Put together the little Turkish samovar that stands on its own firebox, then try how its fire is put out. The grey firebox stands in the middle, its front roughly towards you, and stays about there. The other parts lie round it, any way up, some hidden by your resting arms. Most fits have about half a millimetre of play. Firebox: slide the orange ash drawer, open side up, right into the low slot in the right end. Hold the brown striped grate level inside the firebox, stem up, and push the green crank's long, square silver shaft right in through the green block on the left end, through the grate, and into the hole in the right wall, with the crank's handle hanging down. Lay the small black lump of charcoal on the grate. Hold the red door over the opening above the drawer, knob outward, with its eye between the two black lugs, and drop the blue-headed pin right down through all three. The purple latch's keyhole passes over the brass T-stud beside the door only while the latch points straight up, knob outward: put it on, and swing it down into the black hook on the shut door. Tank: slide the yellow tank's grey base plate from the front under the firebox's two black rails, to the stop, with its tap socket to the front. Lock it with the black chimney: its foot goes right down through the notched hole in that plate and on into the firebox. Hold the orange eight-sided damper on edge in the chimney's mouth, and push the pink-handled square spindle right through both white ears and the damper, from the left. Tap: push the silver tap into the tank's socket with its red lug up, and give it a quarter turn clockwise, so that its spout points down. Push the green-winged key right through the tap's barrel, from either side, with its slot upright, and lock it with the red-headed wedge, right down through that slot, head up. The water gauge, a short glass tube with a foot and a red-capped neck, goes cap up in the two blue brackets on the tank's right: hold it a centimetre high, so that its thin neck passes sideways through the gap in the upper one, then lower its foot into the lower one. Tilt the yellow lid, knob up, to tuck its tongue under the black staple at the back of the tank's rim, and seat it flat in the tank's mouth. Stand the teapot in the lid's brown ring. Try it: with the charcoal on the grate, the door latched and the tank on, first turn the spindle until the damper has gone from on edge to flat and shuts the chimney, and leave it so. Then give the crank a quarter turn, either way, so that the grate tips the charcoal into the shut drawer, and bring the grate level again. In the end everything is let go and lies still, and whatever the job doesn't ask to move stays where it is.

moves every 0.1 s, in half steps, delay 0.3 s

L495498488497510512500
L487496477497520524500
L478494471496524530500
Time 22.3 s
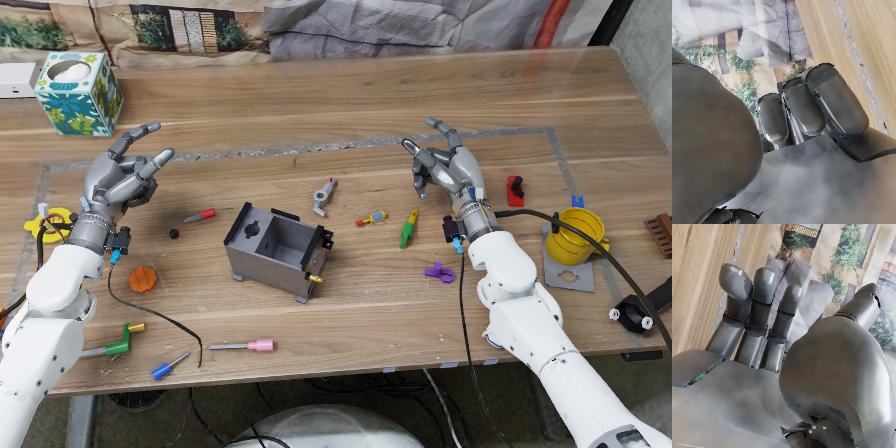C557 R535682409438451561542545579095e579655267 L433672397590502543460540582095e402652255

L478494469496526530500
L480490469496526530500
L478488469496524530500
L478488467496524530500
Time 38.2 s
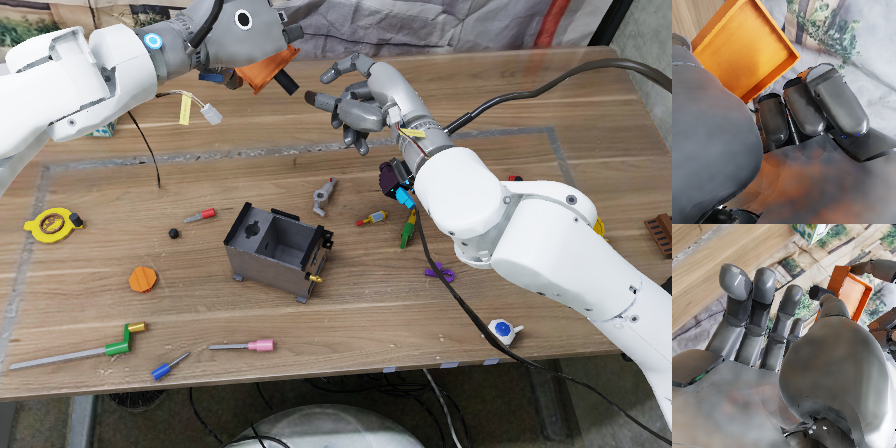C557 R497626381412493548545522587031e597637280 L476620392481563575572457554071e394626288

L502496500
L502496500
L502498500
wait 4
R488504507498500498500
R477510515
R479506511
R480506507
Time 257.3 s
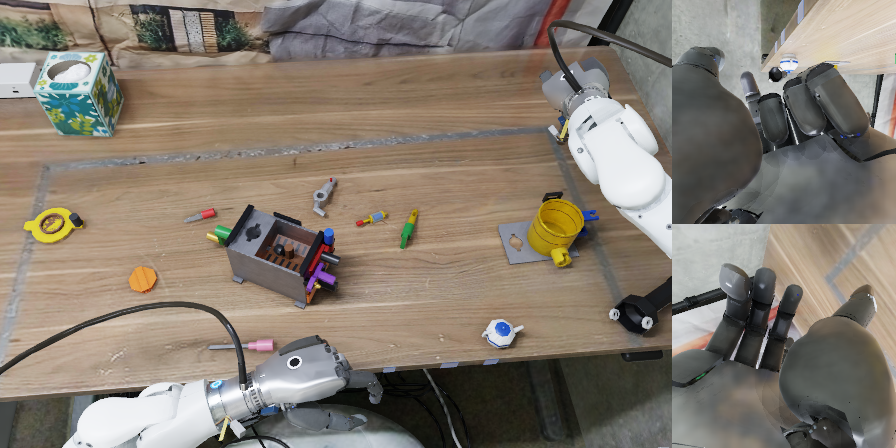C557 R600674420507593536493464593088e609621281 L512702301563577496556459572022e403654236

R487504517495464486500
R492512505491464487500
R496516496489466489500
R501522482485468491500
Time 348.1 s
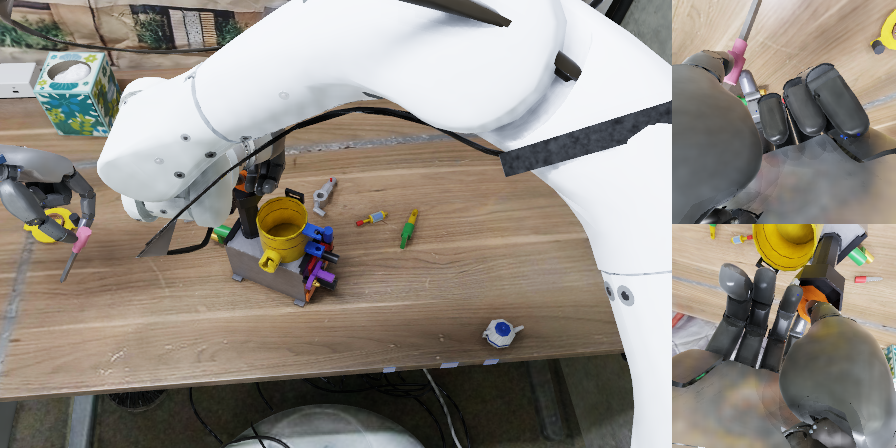C557 R468656371459586530548493587003e522549308 L411666353515588455514543589009e374613261

L505478510506484474494
L499478510506478470494
L498482508504478470494
L498484508504478470494
L497484510504478470494e508532470
L499486510502476470494e510538471
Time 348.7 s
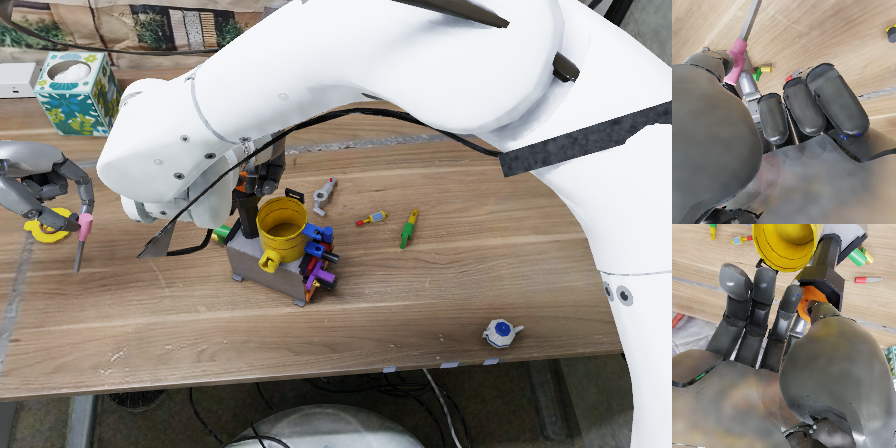C557 R468656371459586530548493587003e522549308 L413660356538584463511536593009e373615257

L505482514500476468494
L503482514500476470494
L505482514498476472494
L507486512496474472494
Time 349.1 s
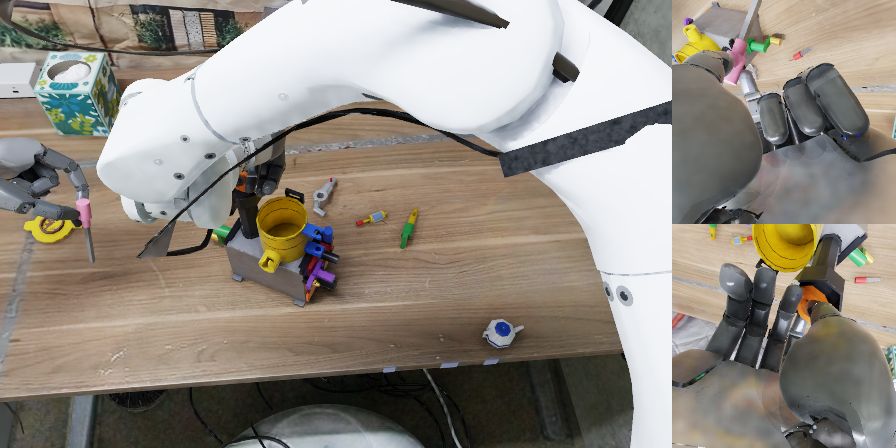C557 R468656371459586530548493587003e522549308 L414656359561574473504532595009e374619251

L509486515496474472494
L509488513494474472494
L509488515494476474494
L509490517492476473494
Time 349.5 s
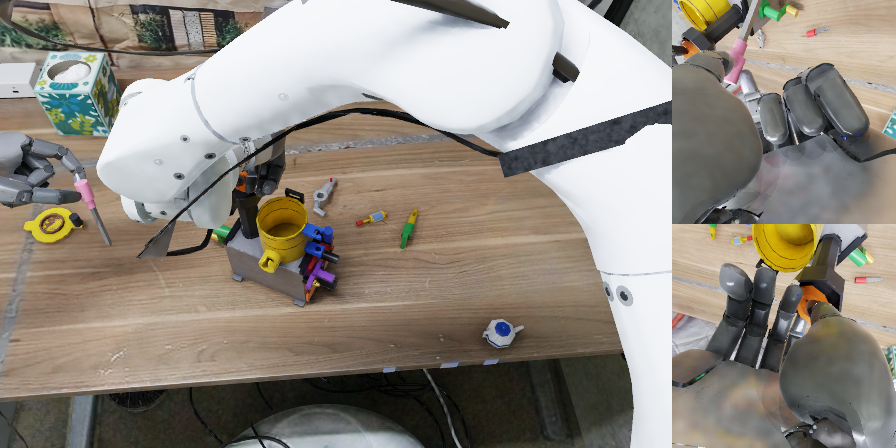C557 R468656371459586530548493587003e522549308 L415651363579559485493534594009e376623245

L509488517490474473494
L509490517488474475494
L511490517488474475494
L513492517485476477494
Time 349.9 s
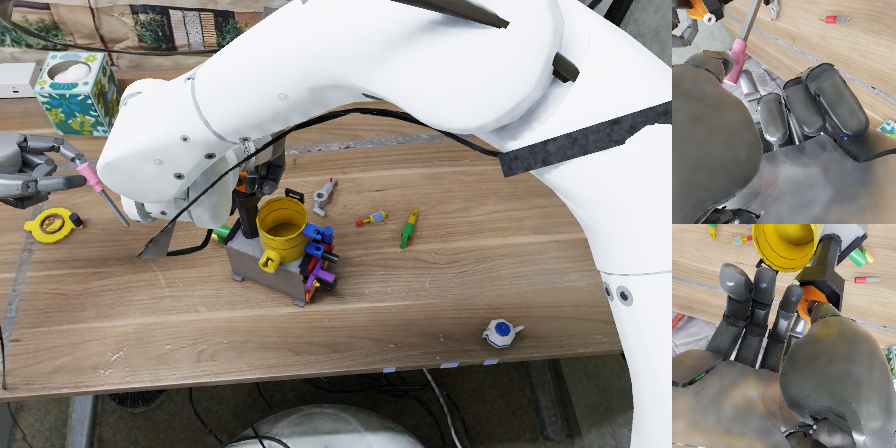C557 R468656371459586530548493587003e522549308 L416649366590544496484540590009e377626241

L513494517483476477494
L513492519481476479495
L513494519479478479495
L515492521479478481495
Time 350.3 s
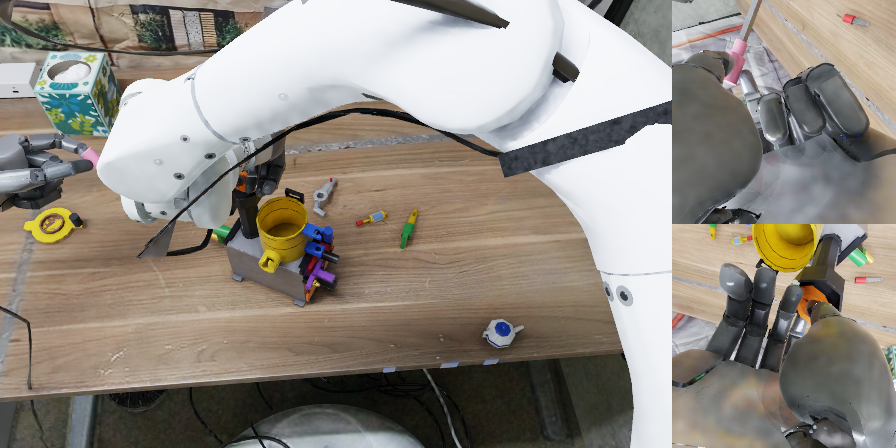C557 R468656371459586530548493587003e522549308 L418646371596526512475554581009e380630238

L514490525477478483495
L515492523475480482495
L513492523475482482495
L513496523475484484495
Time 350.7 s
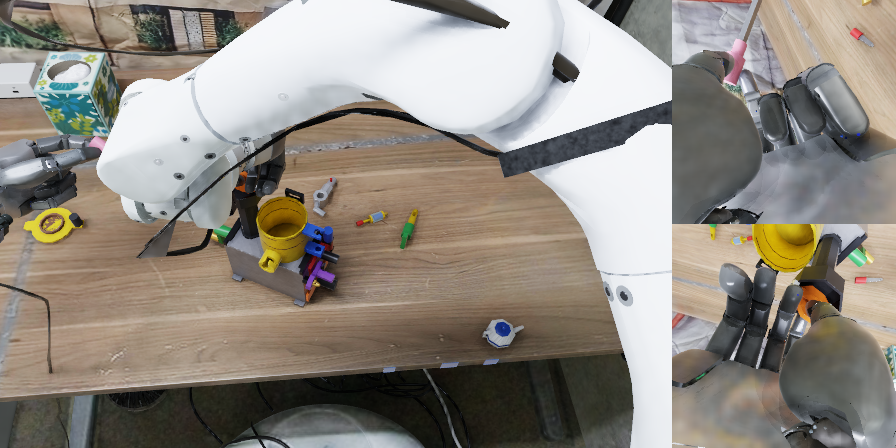C557 R468656371459586530548493587003e522549308 L421646375596516525472570565009e382634240

L512496525473484486495
L514500525469486486495
L514502525469488486495
L512506525469490488495
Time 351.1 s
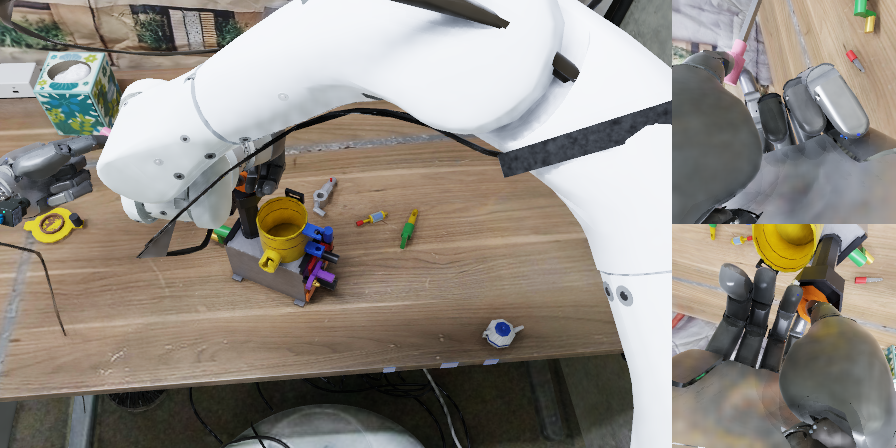C557 R468656371459586530548493587003e522549308 L423646379593510534474585546009e385637249

L512512525467492490495e482458561
L513520523464496492495e467436554
L505534518462498496495
L511540513462502496495
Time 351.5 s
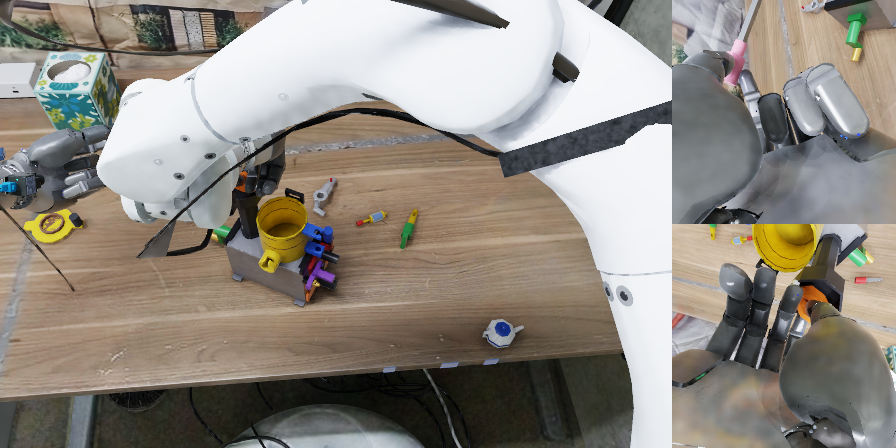C557 R468656371459586530548493587003e522549308 L428647383592509538481595523009e388636262

L513538511462506496495e482426561
L512540507466508496495e484424561
L504542504470508500495
L508540499476508498495
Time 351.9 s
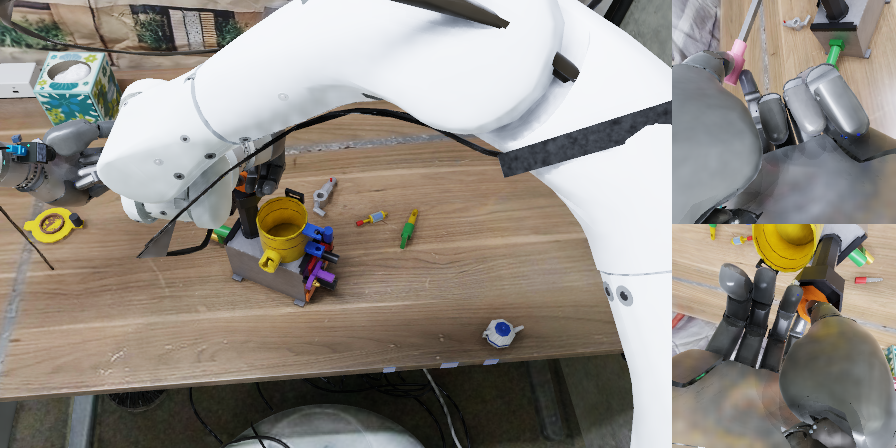C557 R468656371459586530548493587003e522549308 L431652385593513533487599498008e384625274

L512522499488504499495
L516510495e492476503
L516504493498502500495e486474497
L513504491
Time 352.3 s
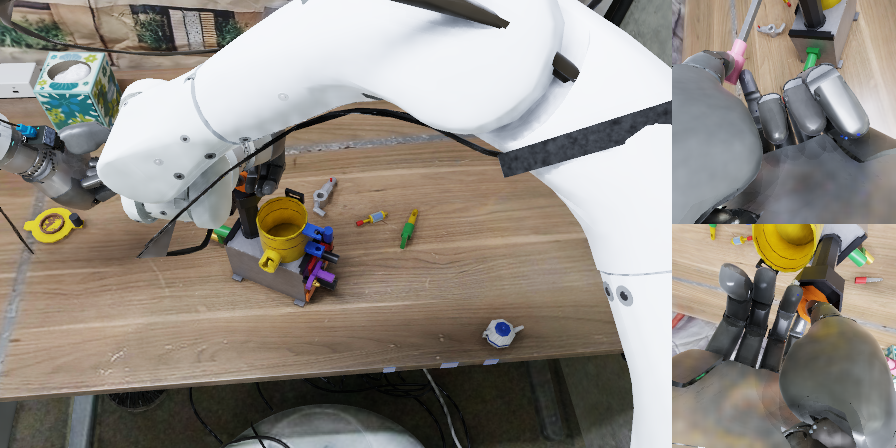C557 R468656371459586530548493587003e522549308 L432659386595517527487598483008e383615282

L515506491
L514504493498502500495
L512506493e490476499
L508504497e488476499
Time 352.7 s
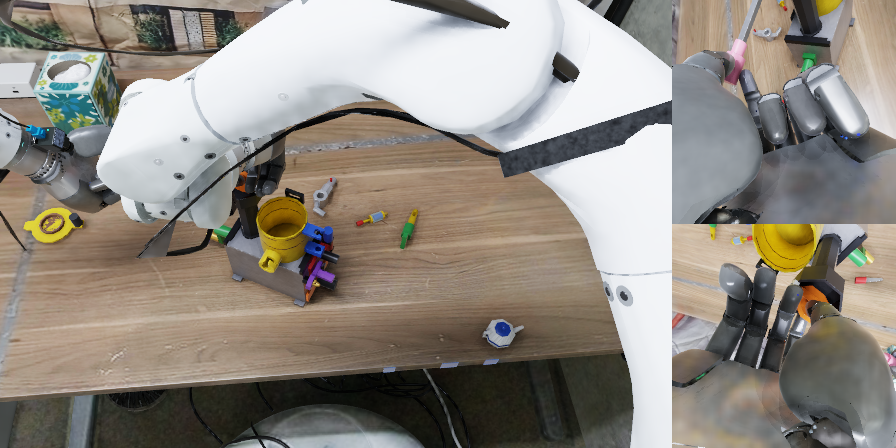C557 R468656371459586530548493587003e522549308 L435659385595517526487598483008e381612282

L500502496
L502504498
hold
hold
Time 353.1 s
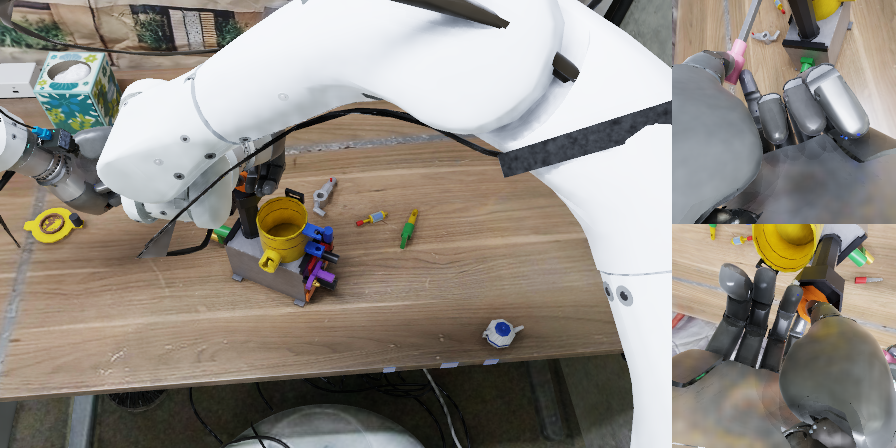C557 R468656371459586530548493587003e522549308 L436659384595517525487598482008e380610281

hold
L500500498498500502495
L500498494496500502495
L502498496
Le496484502
Le496486502
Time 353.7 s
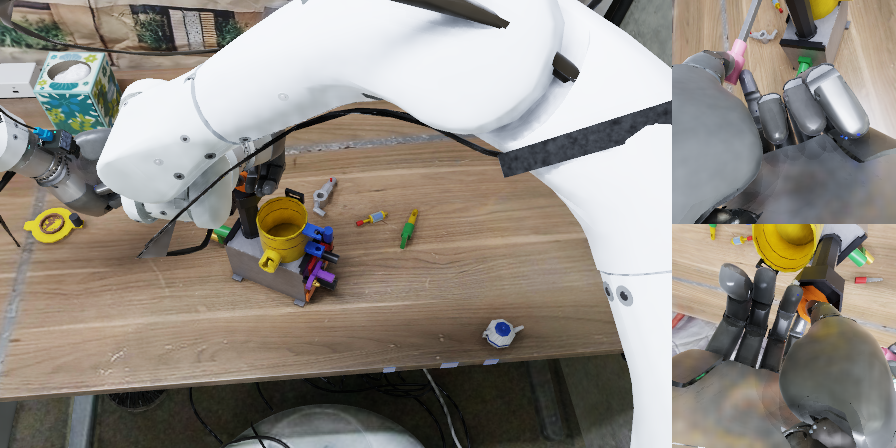C557 R468656371459586530548493587003e522549308 L437659383595518525487597481008e380609282

hold
hold
hold
hold
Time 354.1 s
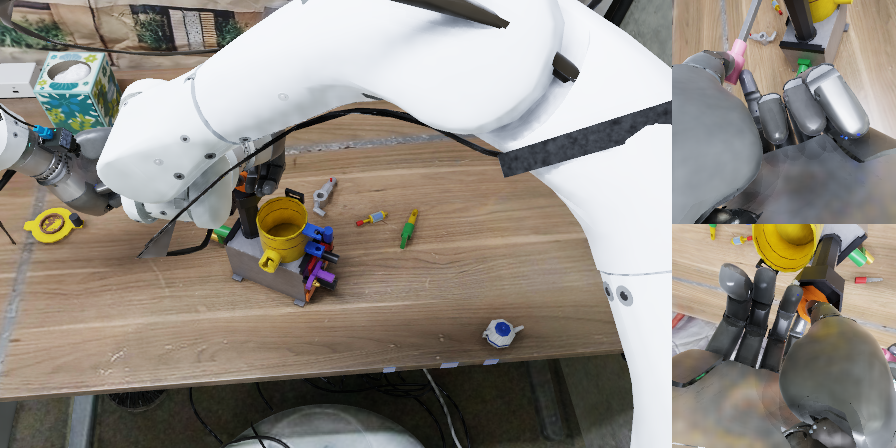C557 R468656371459586530548493587003e522549308 L437659383595518525487597480008e380608282

hold
L502500498
L504500496500500502495
L506500496
L508500497e492474499
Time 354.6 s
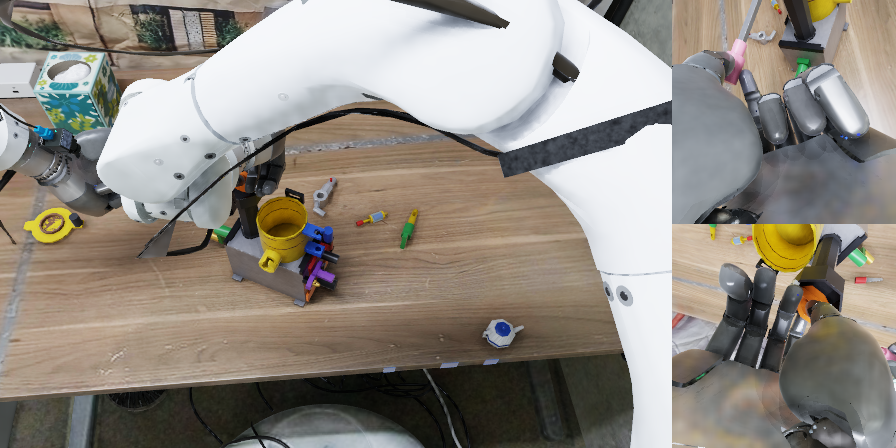C557 R468656371459586530548493587003e522549308 L437659383595519525486597480008e379607282

L510502495e490468499
L508502493
L512502493
L512500495
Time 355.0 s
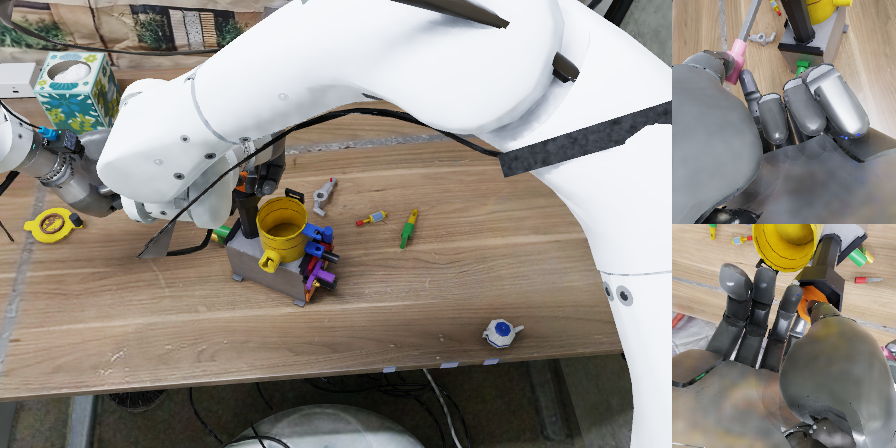C557 R468656371459586530548493587003e522549308 L438659382595519525486597480008e378605281

L514502493
L517502491e494480500
L513502491e494476500
L508502493
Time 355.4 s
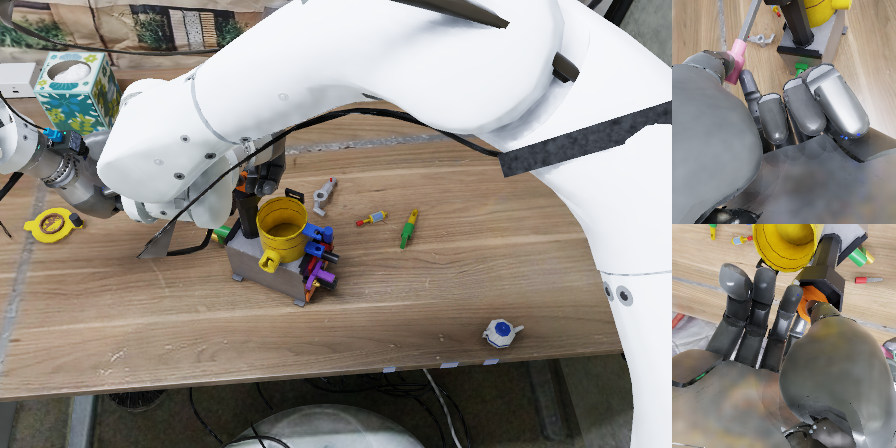C557 R468656371459586530548493587003e522549308 L441659382595519525485597480008e377603281

L506502496
L504502498
L504502498
L504502498
